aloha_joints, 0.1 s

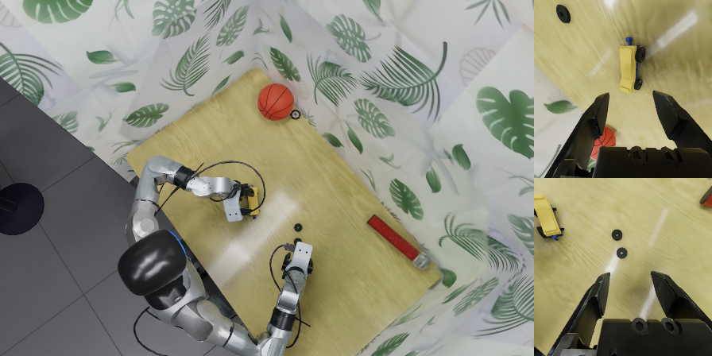R joints -42 -63 27 -10 69 64 5, 320 -165 91, 46 33 -83, 57 -82 -1, 54. L joints -66 59 -63 -23 19 32 -73, 304 98 95, 31 -13 -94, -78 54 -33, 56. Camera 163 -205 1370, 18 23 -96, 79 -62 0
[-1.150, 1.031, -1.099, -0.408, 0.333, 0.554, -1.281, 0.68, -0.734, -1.095, 0.477, -0.175, 1.197, 1.113, 0.085, 0.66]

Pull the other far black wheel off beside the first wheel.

done
